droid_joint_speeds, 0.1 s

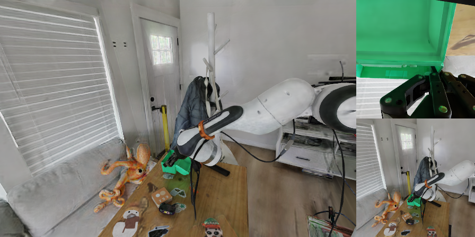R joints -25 17 28 -118 52 178 -61, 730 -19 79, 68 15 -72, -19 98 3, 3. Camera 323 489 578, 49 -79 -36, -86 -51 -6

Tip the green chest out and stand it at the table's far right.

[-0.12, 0.10, 0.15, 0.01, 0.05, 0.09, -0.11, 1.00]
